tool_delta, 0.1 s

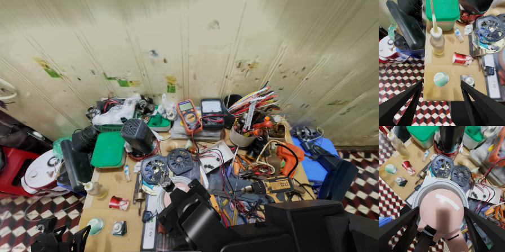R -31 506 41, -33 88 35, 72 0 69, 91. L -369 598 -43, 0 82 58, 100 0 1, 77. Base. Camera 730, 0 86 50, 100 0 0

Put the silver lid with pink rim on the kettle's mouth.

R501497500500500500460 L500500500500500500501 B500500500
